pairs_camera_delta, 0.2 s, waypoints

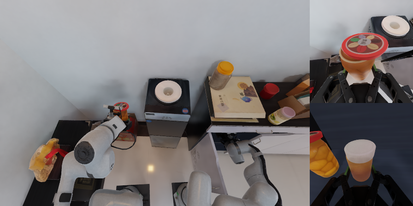R 637 239 1316, -8 -67 74, 100 -7 4, 70. L -185 93 758, 10 -19 98, 99 8 -9, 75. Camera 1305, -4 -51 -86

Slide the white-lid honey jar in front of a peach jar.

R: position x=-25 y=+45 z=-55 rotation rx=-0.3 ry=+0.4 rz=-2.6 grip=-40 | L: position x=+0 y=+0 z=+0 rotation rx=+0.1 ry=-0.2 rz=-0.4 grip=-41
